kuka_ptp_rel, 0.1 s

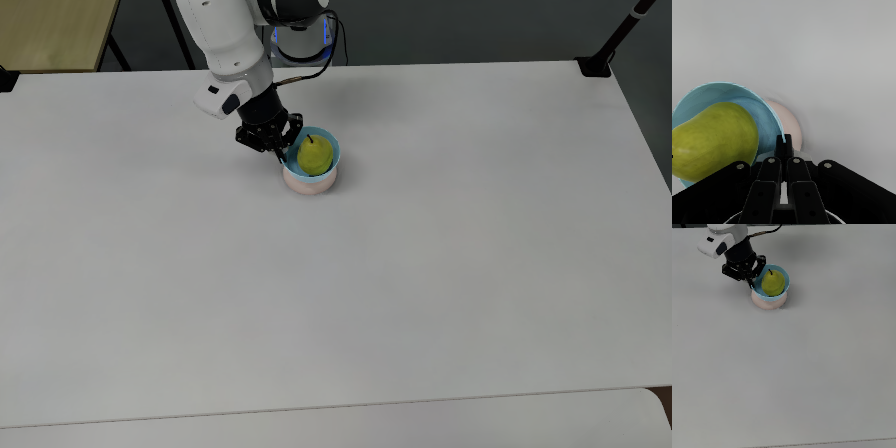R joints -7 2 3 -125 18 134 -22, 571 8 105, 13 23 -97, 14 -97 -21, 3. Camera 1025 110 755, -43 1 -90, -2 100 2

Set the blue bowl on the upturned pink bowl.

PTP_REL {A1 0.04, A2 -0.38, A3 -0.03, A4 -0.86, A5 0.05, A6 0.63, A7 -0.10}
GRIP(0.0)
